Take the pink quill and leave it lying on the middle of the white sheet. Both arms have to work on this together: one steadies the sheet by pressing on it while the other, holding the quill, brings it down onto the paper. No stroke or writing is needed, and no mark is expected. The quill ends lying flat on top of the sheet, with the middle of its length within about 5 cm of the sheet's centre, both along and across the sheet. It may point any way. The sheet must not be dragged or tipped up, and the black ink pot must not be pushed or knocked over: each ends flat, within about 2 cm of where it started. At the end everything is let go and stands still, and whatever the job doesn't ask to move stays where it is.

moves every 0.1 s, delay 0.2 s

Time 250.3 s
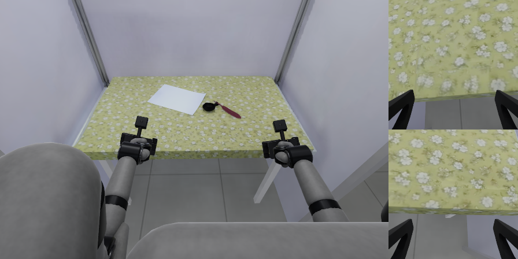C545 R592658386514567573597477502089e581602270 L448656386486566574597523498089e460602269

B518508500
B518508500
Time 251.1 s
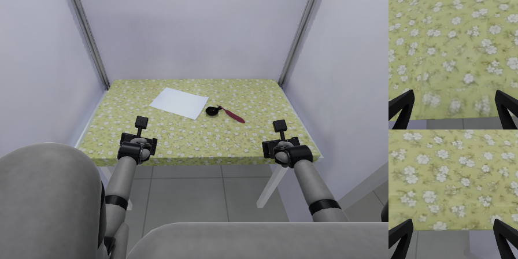C545 R592658386514567573597477502089e581602270 L448656386486566574597523498089e460602269

B518508499
B518508500
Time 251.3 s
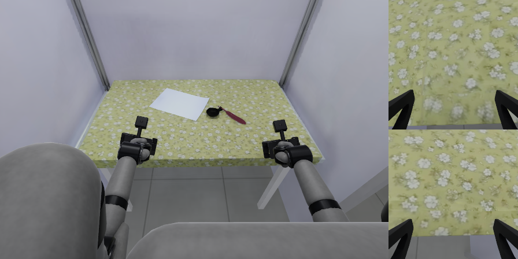C545 R592658386514567573597477502089e581602270 L448656386486566574597523498089e460602269

B518508500
B518508500
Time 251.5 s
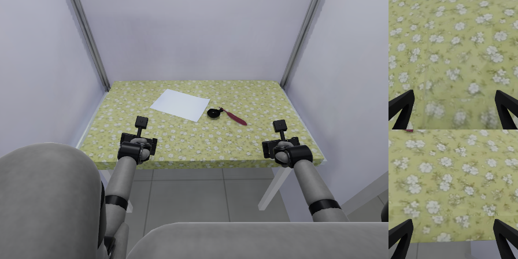C545 R592658386514567573597477502089e581602270 L448656386486566574597523498089e460602269

B518508500
B519508500
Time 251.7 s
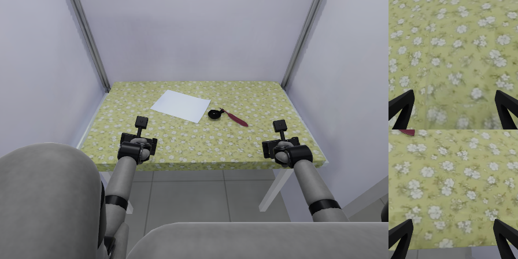C545 R592658386514567573597477502089e581602270 L448656386486566574597523498089e460602269

B519508500
B519508500
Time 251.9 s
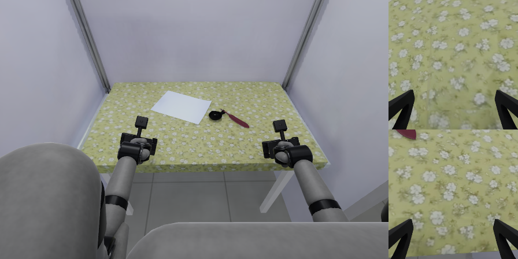C545 R592658386514567573597477502089e581602270 L448656386486566574597523498089e460602269

B518508500
B518507500
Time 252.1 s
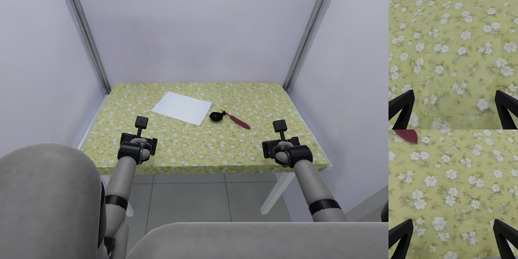C545 R592658386514567573597477502089e581602270 L448656386486566574597523498089e460602269

B518507500
B518507500
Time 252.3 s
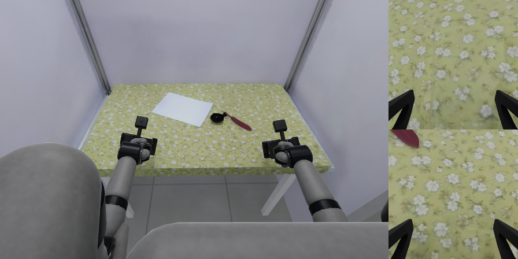C545 R592658386514567573597477502089e581602270 L448656386486566574597523498089e460602269

B518508500
B518508500
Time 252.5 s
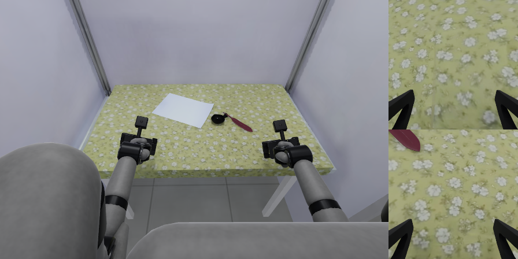C545 R592658386514567573597477502089e581602270 L448656386486566574597523498089e460602269

B518508500
B518508500
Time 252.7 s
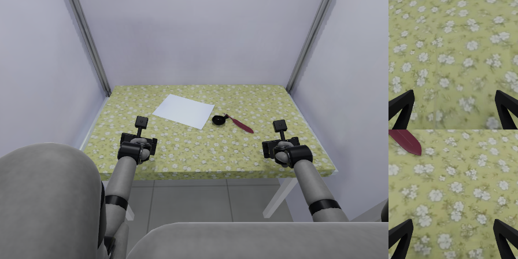C545 R592658386514567573597477502089e581602270 L448656386486566574597523498089e460602269

B518508500
B518508500
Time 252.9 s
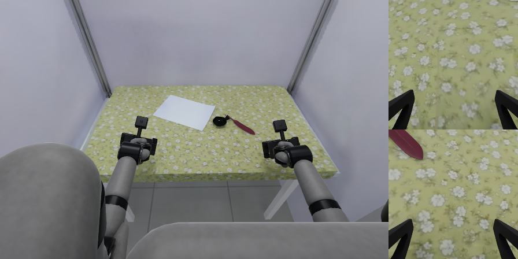C545 R592658386514567573597477502089e581602270 L448656386486566574597523498089e460602269

B518508500
B518508500
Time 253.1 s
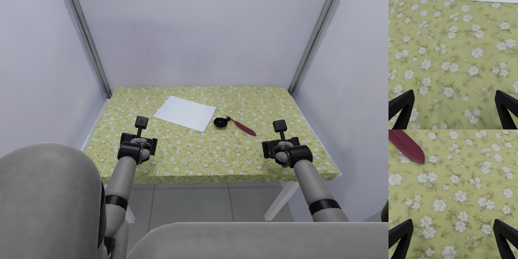C545 R592658386514567573597477502089e581602270 L448656386486566574597523498089e460602269

B518508500
B518508500
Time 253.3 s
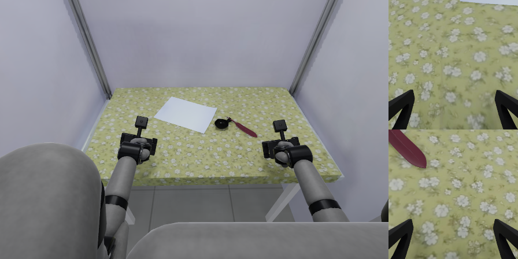C545 R592658386514567573597477502089e581602270 L448656386486566574597523498089e460602269

B518508500
B518508500
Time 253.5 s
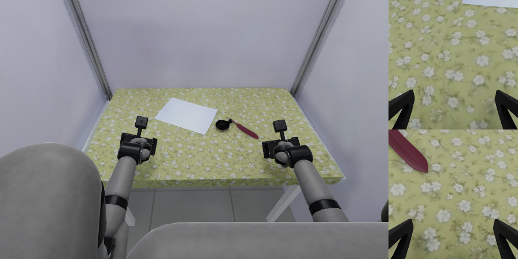C545 R592658386514567573597477502089e581602270 L448656386486566574597523498089e460602269

B518507500
B518507500
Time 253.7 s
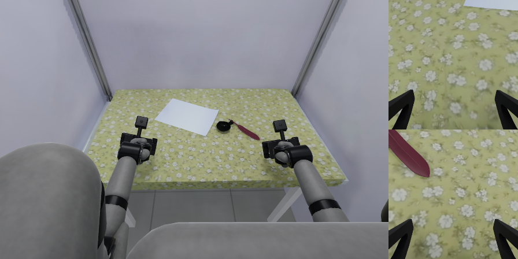C545 R592658386514567573597477502089e581602270 L448656386486566574597523498089e460602269

B518507500
B518508500
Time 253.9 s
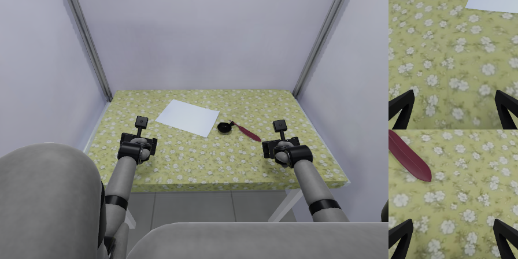C545 R592658386514567573597477502089e581602270 L448656386486566574597523498089e460602269

B518508500
B518508500
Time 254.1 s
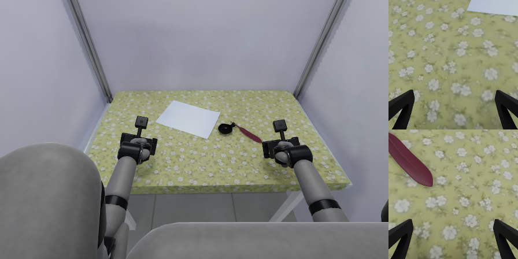C545 R592658386514567573597477502089e581602270 L448656386486566574597523498089e460602269

B518508500
B518508500
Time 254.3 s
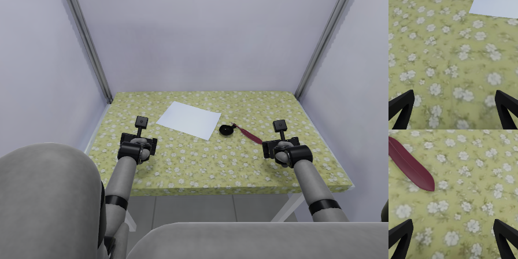C545 R592658386514567573597477502089e581602270 L448656386486566574597523498089e460602269

B518508500
B518508500
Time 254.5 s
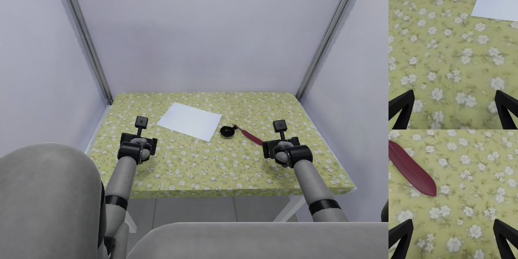C545 R592658386514567573597477502089e581602270 L448656386486566574597523498089e460602269

B519508500
B519508500
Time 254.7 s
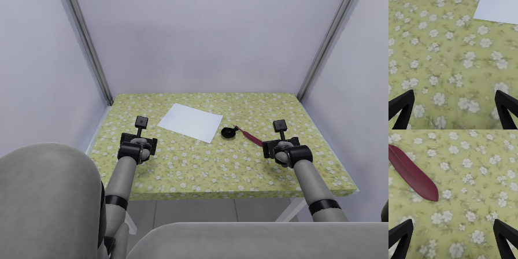C545 R592658386514567573597477502089e581602270 L448656386486566574597523498089e460602269

B519508500
B518508500
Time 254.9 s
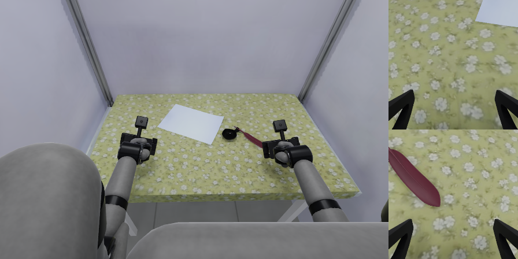C545 R592658386514567573597477502089e581602270 L448656386486566574597523498089e460602269

B518507500
B518507500
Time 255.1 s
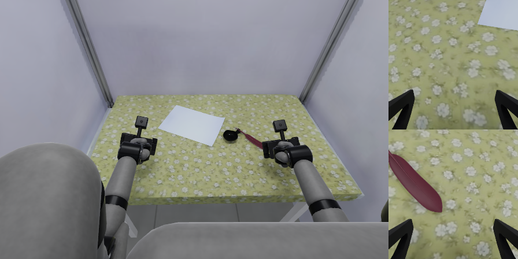C545 R592658386514567573597477502089e581602270 L448656386486566574597523498089e460602269

B518507500
B518508500
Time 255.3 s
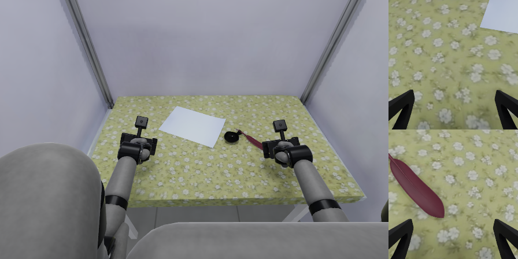C545 R592658386514567573597477502089e581602270 L448656386486566574597523498089e460602269

B518508500
B518508500
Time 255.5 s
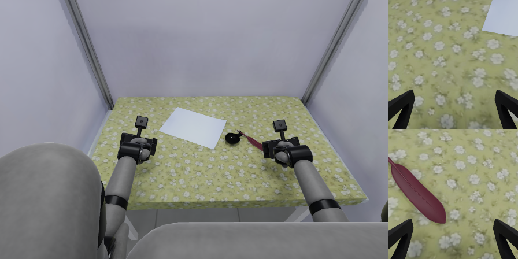C545 R592658386514567573597477502089e581602270 L448656386486566574597523498089e460602269

B518508500
B518508500
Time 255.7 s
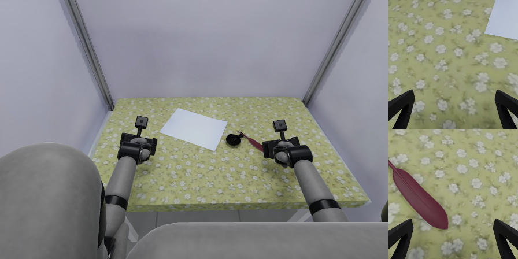C545 R592658386514567573597477502089e581602270 L448656386486566574597523498089e460602269

B518508500
B518508500
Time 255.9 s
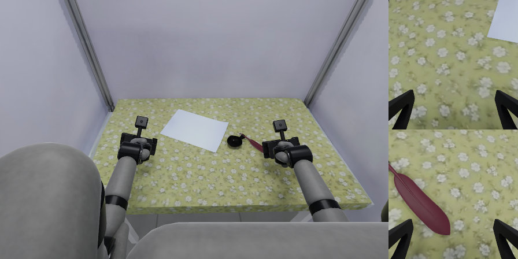C545 R592658386514567573597477502089e581602270 L448656386486566574597523498089e460602269

B518508500
B518508500
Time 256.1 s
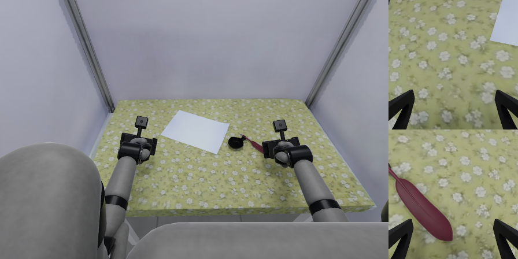C545 R592658386514567573597477502089e581602270 L448656386486566574597523498089e460602269

B518508500
B518508500
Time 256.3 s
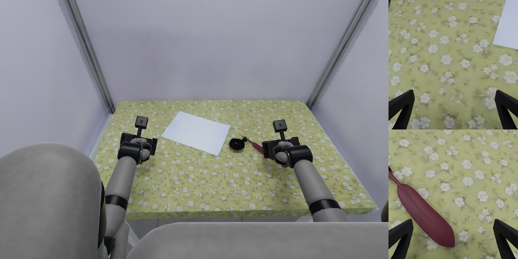C545 R592658386514567573597477502089e581602270 L448656386486566574597523498089e460602269

B518507500
B518507500
